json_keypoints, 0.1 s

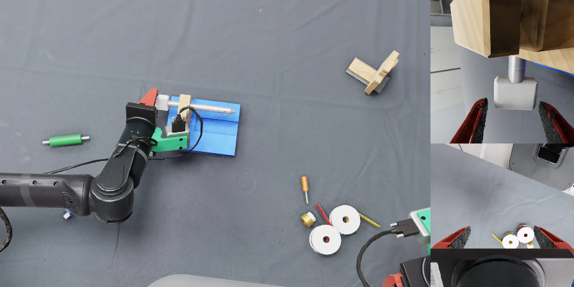R 194 -266 194, -11 1 -99, -32 95 4, 98. L 464 184 75, 82 -9 -57, -57 3 -82, 44. Camera 206 41 921, 22 2 -97, 9 -100 0
{"right": {"points": [206.8, -267.6, 313.1, 212.7, -322.1, 191.2, 175.5, -210.6, 196.4]}, "left": {"points": [365.8, 195.4, 143.5, 446.0, 185.1, 49.2, 482.1, 183.2, 101.6]}}

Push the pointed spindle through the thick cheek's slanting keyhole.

{"right": {"points": [206.8, -267.7, 313.1, 212.6, -322.1, 191.2, 175.5, -210.7, 196.4]}, "left": {"points": [365.9, 198.5, 144.5, 446.0, 187.9, 50.1, 482.3, 186.6, 102.7]}}
